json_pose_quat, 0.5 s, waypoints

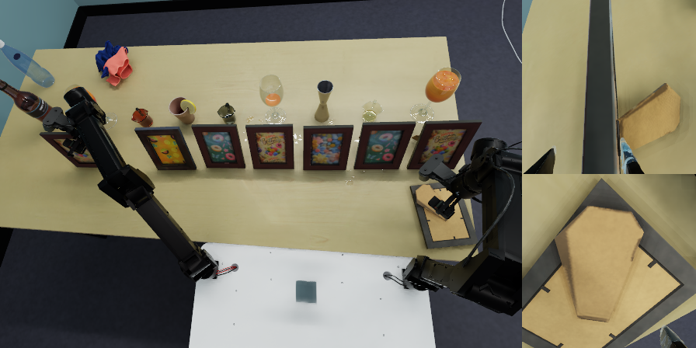R 216 -381 90, 0 4 -100, 71 -71 -3, 82. L 366 752 146, -18 77 -61, 95 -2 -31, 42. Camera -14 11 943, 33 14 -93, 5 -99 -13
{"right": {"position": [0.216, -0.381, 0.090], "rotation": [0.017, -0.924, -0.382, -0.007], "gripper": 0.082}, "left": {"position": [0.366, 0.752, 0.146], "rotation": [0.392, -0.688, -0.578, -0.198], "gripper": 0.042}}

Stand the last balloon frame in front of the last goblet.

{"right": {"position": [0.216, -0.381, 0.038], "rotation": [0.011, -0.923, -0.385, -0.013]}, "left": {"position": [0.389, 0.754, 0.199], "rotation": [0.399, -0.644, -0.585, -0.290], "gripper": 0.052}}
